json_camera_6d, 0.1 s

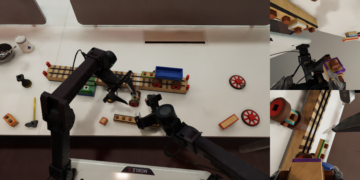R 69 51 777, -34 -45 82, -30 -78 -55, 57. L -20 34 780, 68 65 34, 66 -74 13, 51. Camera 878, 0 -44 -90
{"right": {"position": [0.069, 0.051, 0.777], "rotation": [-0.890, 0.437, -0.132, -0.300, -0.779, -0.551], "gripper": 0.057}, "left": {"position": [-0.020, 0.034, 0.780], "rotation": [-0.334, -0.134, 0.933, 0.655, -0.744, 0.128], "gripper": 0.051}}

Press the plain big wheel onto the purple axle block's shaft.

{"right": {"position": [0.063, 0.066, 0.781], "rotation": [-0.851, 0.519, -0.082, -0.399, -0.741, -0.540], "gripper": 0.016}, "left": {"position": [-0.006, 0.038, 0.774], "rotation": [-0.334, -0.018, 0.942, 0.633, -0.745, 0.211], "gripper": 0.052}}
